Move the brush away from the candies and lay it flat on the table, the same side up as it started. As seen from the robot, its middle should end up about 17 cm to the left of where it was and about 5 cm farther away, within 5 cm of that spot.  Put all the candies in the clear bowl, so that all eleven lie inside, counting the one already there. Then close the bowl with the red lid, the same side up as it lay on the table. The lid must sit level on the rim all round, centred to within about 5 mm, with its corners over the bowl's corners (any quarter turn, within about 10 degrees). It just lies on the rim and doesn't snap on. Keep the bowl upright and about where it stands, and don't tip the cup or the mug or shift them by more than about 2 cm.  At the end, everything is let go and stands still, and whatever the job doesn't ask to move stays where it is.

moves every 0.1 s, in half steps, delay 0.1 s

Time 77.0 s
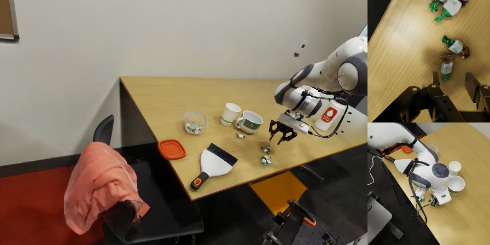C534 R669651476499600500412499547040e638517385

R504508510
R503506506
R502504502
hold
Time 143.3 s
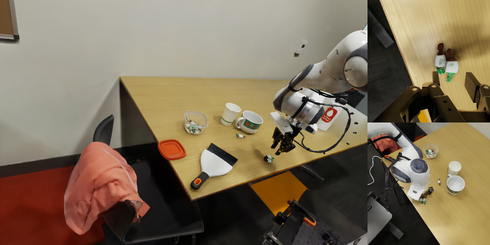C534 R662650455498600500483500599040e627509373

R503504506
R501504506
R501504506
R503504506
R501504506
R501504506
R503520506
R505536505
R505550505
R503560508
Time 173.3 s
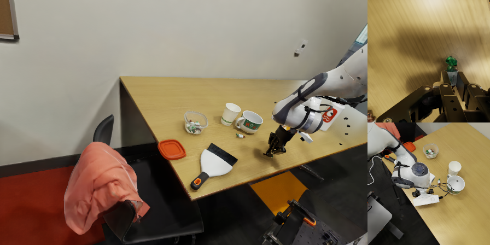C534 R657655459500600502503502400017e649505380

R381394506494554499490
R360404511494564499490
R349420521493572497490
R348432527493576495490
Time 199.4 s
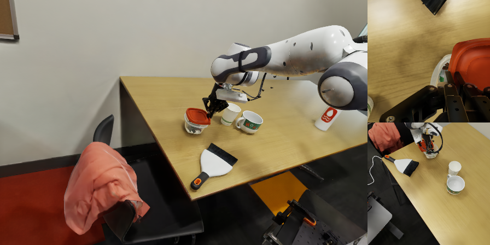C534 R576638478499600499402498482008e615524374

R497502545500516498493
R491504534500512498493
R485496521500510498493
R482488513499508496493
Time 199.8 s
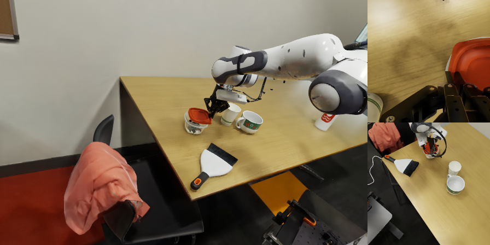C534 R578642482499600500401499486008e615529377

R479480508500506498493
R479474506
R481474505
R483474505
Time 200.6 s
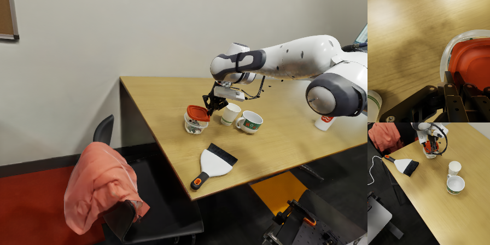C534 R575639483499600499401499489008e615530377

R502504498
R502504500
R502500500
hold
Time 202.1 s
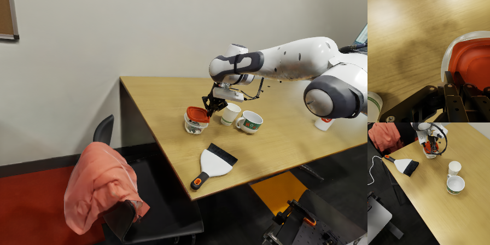C534 R576641483501600499401500489008e614532377

R498518500
R496516503
R496512503
R495510505
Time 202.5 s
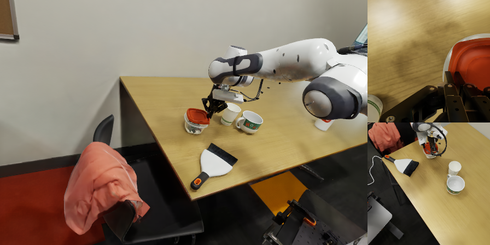C534 R577643482501600498401501489008e614532378

R495510505
R495510505
R495508505
R495506505
R496504503
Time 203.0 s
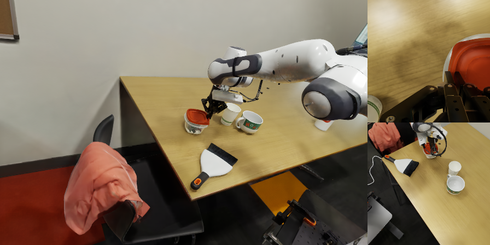C534 R576644483501600499401501489008e614533378

hold
hold
hold
hold
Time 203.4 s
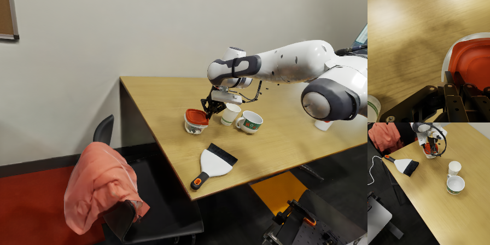C534 R576644483501600499401501489008e614533378

hold
R502498500498500502514
R502498500498500502510
R500498500498500502509
hold
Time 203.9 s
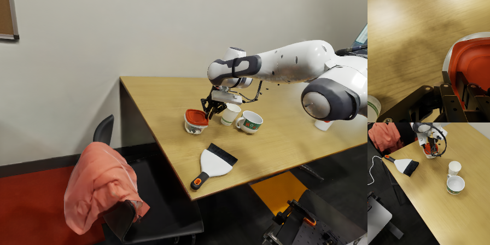C534 R576644483500600499401500489017e614533378

hold
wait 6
R502490498
R502482498
R502462498500500498505
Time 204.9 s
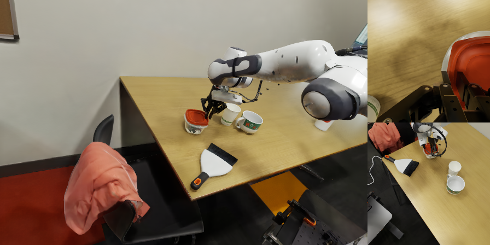C534 R575643483499600500401499489017e615532378

R503444495500500498505
R509422490498500498532
R514406486497500496528
R523404478497498494540
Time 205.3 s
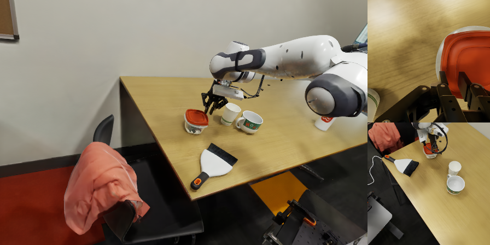C534 R574632484497600500401497489031e616528377

R528410471499498492540
R529434465499500492540
R530456461498500490540
R529480465498500490534
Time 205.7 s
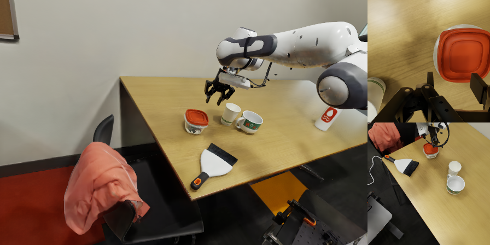C534 R574622483496600500401496489062e617522375

R526494473498500490526
R525500480498500490517
R524500486499500492508
R522500488499500492500
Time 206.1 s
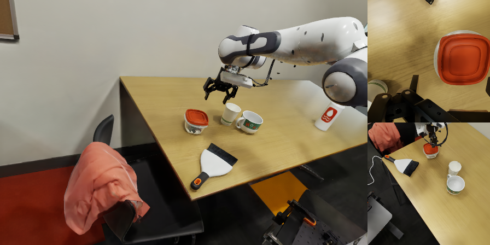C534 R575622481497600499401497489088e617519373

R520498489499500492500
R516496489499500494500
R509496490
R505496493
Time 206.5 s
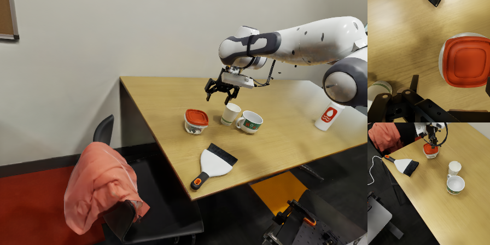C534 R577621480500600499401499489088e617519372

R501498496
hold
hold
hold
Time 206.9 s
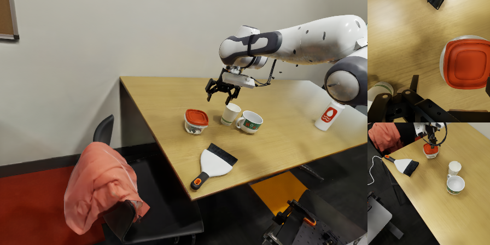C534 R578621479500600499401500489088e617518371

hold
hold
hold
hold
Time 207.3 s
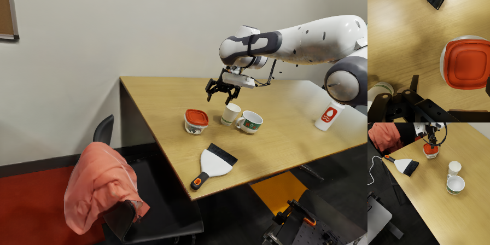C534 R578621479500600498401500489088e617518371

hold
hold
hold
hold
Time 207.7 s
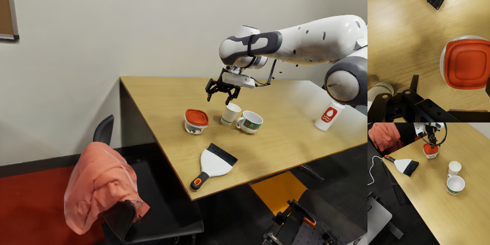C534 R578621479500600498401500489088e617518371

hold
hold
hold
hold
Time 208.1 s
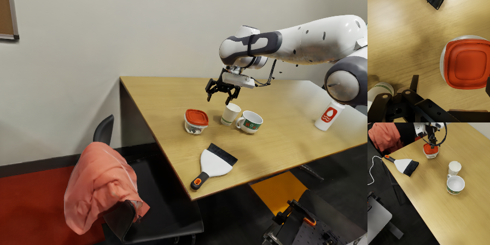C534 R578621479500600498401500489088e617518371

done
